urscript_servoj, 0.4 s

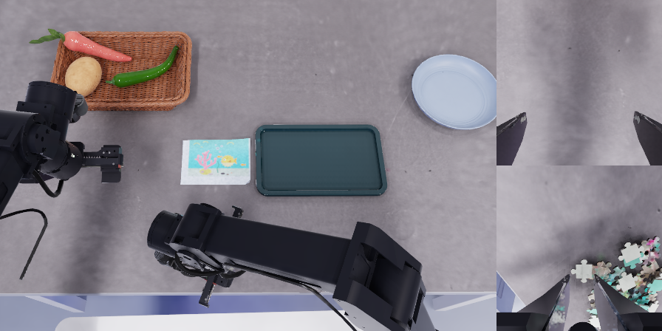R joints 66 119 87 -65 11 0, 179 13 24, 12 -17 -98, 91 -38 18, 19. L joints -7 86 73 -62 -2 -7, 312 264 139, 24 0 -97, -1 -100 0, 87. Camera -4 -3 848, 41 -2 -91, -3 -100 1
servoj([1.1461, 2.0698, 1.5248, -1.1273, 0.1993, -0.0070]) # right
rq_move(199) # right
servoj([-0.1214, 1.5040, 1.2725, -1.0878, -0.0423, -0.1296]) # left
rq_move(3) # left

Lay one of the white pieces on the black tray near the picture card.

servoj([1.1435, 2.0725, 1.4905, -1.0847, 0.2004, -0.0096]) # right
rq_move(0) # left
